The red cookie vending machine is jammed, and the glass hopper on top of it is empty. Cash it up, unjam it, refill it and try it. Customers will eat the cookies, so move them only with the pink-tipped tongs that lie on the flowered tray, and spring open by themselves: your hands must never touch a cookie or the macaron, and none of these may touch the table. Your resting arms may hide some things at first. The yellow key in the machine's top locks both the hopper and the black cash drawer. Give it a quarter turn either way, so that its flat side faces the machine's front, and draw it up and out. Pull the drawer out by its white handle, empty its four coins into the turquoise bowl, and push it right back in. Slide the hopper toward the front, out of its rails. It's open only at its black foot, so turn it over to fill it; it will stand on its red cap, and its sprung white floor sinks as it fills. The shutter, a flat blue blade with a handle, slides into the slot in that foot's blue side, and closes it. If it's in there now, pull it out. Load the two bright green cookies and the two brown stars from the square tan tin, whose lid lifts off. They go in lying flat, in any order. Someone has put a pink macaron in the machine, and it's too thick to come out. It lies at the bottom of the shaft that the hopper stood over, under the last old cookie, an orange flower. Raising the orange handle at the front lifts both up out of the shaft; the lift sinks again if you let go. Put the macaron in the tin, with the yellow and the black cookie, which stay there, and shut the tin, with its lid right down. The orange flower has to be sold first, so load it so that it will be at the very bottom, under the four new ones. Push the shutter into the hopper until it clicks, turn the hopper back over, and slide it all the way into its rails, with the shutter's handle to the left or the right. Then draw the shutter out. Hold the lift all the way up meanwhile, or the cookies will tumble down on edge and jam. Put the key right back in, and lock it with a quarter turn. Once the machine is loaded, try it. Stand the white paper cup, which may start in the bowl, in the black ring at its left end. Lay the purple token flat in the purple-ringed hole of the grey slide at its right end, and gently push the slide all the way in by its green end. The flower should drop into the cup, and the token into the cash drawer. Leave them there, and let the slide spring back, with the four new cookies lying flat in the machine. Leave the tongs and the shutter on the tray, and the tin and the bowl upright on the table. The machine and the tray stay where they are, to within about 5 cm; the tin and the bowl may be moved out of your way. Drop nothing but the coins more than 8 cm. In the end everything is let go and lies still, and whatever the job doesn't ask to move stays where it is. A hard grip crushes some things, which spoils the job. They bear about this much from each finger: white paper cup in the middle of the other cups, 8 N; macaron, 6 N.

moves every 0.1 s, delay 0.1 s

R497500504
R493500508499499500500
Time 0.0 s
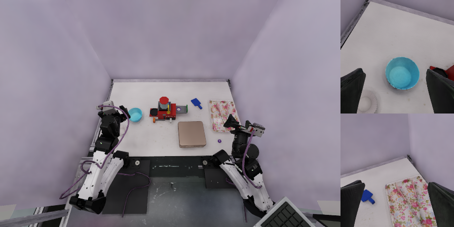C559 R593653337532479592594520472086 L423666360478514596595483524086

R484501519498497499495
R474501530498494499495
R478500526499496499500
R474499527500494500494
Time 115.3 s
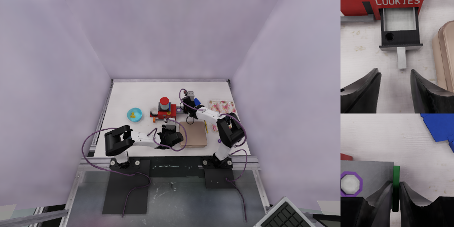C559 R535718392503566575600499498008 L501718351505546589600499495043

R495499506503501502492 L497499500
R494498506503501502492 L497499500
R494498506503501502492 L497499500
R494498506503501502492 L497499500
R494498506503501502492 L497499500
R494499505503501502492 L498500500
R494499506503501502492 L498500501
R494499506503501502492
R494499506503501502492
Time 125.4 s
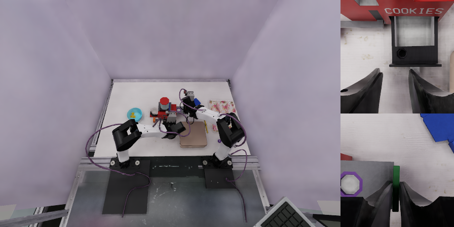C559 R535718392503566575600498498008 L505720360497560580600500503040

R494498506503501502492 L505498488500503501500
R495499505503501502492 L486507488498501509500
R494499505503501502492 L476511490497501514500
R494499506503501502492 L472512490497500516500
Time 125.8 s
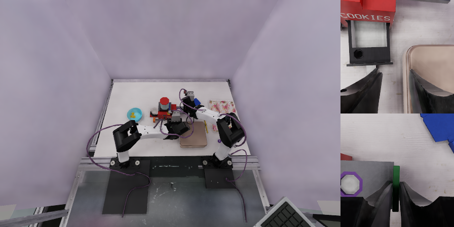C559 R535718392503566575600498498008 L514716360508558581599485501040

R494498505503501502492 L471516491498501516500
R494498505503501502492 L472520492498501516500
R494499505503501502492 L471527492498501517500
R495499505502501502492 L468534491497501519500
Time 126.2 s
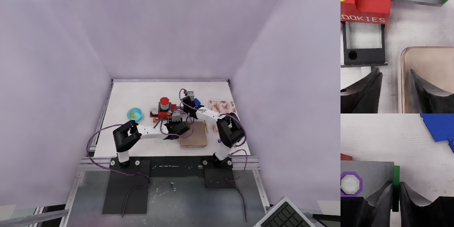C559 R535718392503566575600498498008 L516715360510556582598481501040

R494499505503501502492 L464536489496501521500
R494498505503501502492 L461537488496501522500
R494499505503501502492 L459536487496501522500
R494499505503501502492 L457538487495501523500
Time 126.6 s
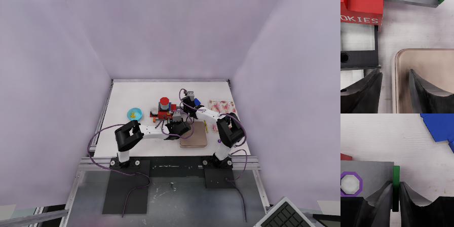C559 R535718392503566575600498498008 L517717361512554583598478501040

R494499506503501502492 L456540486495501524500
R494499505503501502492 L454543486494501526500
R494499506503501502492 L452545485493501527500
R495499505503501502492 L450546484493501528500
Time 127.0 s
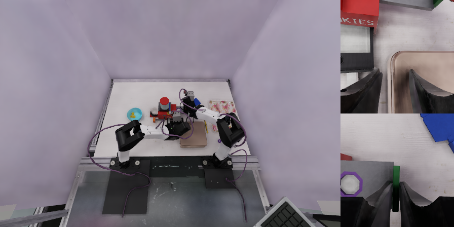C559 R535718392503566575600498498008 L519717362513552584597474501040

R494499505503501502492 L448546482492501529500
R494498505503501502492 L447546481491501530500
R494499505502501502492 L447546481491501530500
R494499505503501502492 L447545481491501530500
